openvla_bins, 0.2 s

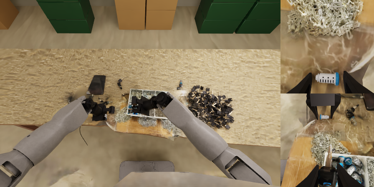R -38 95 820, -76 30 58, 1 -89 47, 26. L -228 148 901, 27 44 86, 3 89 -46, 46. Base. Head 0 63. Camera 884, 0 -45 -89

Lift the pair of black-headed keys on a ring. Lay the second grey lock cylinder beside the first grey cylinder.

128 128 128 128 128 128 0 128 128 128 128 128 128 141 128 128 128 128 128
